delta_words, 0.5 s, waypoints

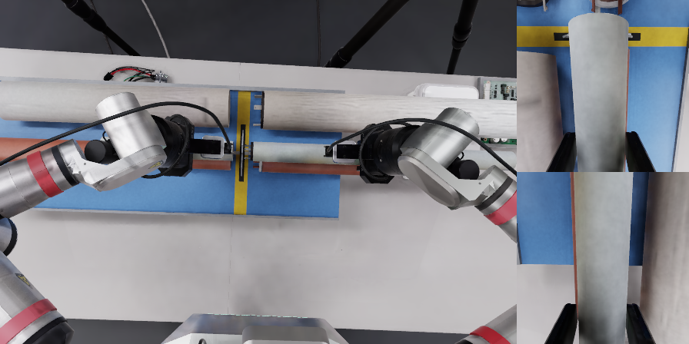R 250 854 23, -19 98 -2, 3 3 100, 42. L -137 856 36, 19 98 -4, -4 -4 -100, 43. Camera 1095, 2 100 -2, 100 -2 0

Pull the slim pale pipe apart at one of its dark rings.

R right 7 down 2 near 1 tipaway 0 close 42 L left 7 down 1 tipaway 0 close 43
